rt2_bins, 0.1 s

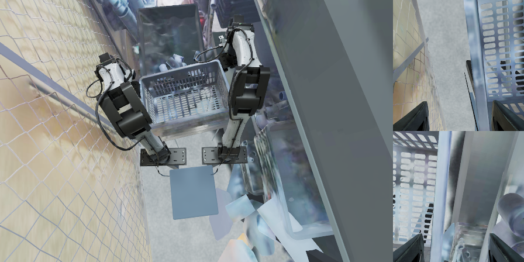R 395 -176 244, 8 -6 -99, 30 -95 8, 54. L 276 277 200, 4 -5 -100, 5 -100 5, 54. Camera -98 14 1027, 24 -3 -97, -3 -100 2

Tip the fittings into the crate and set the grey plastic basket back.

0 128 128 127 128 129 128 114 128 128 127 128 128 128 114
